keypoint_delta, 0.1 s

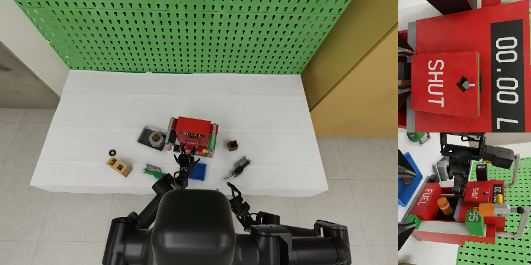R 137 1043 174, -52 17 84, 85 0 52, 55. L -36 1059 399, 14 25 96, 99 1 -15, 38. Camera 1249, 2 91 42, 100 -2 0

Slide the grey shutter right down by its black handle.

R500500500497500498504500503 L500501499479499503525500497
